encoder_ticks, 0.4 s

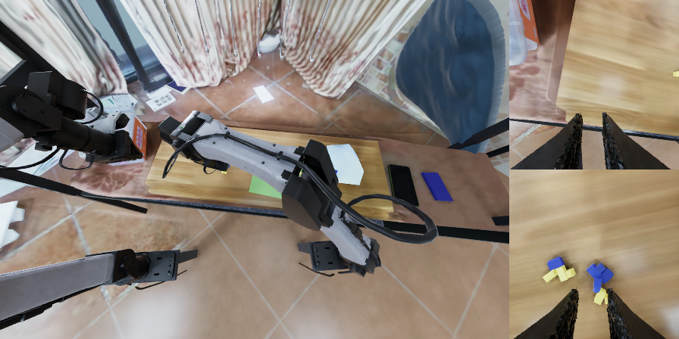R joints 56 139 127 -72 18 76, 315 74 57, 31 -9 -95, -35 -94 -2, 28. L joints 4 86 71 -63 8 -3, 305 311 135, 22 -13 -97, 9 -98 15, 20. Camera 60 -23 555, 40 -4 -92, -5 -100 2
2690,3634,3491,1234,2254,2908,28,2095,3025,2857,1332,2138,2012,20

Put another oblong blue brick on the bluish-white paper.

2690,3642,3462,1258,2262,2956,25,2095,3025,2857,1332,2138,2012,20
